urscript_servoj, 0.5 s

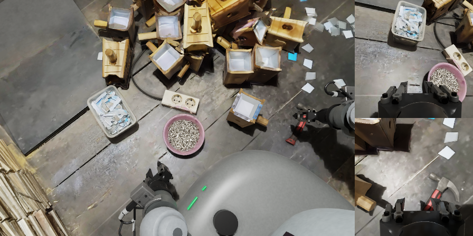R joints -117 69 52 110 77 -36 31, 88 -448 107, 23 -12 -97, -72 -69 -9, 54. L joints 70 -68 6 -111 -64 41 -48, 342 26 173, 44 -26 -86, -8 -97 25, 35. Camera 262 9 1012, 15 -17 -97, -74 -68 0
servoj([-2.0390, 1.2030, 0.9152, 1.9192, 1.3508, -0.6349, 0.5377]) # right
rq_move(111) # right
servoj([1.2184, -1.1943, 0.0990, -1.9337, -1.1200, 0.7150, -0.8339]) # left
rq_move(164) # left

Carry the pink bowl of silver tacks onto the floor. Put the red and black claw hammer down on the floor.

servoj([-1.9864, 1.1602, 0.9110, 1.8457, 1.6399, -0.5290, 0.7528]) # right
rq_move(109) # right
servoj([1.0308, -1.2547, 0.2052, -1.7288, -1.3563, 0.6993, -0.9096]) # left
rq_move(165) # left
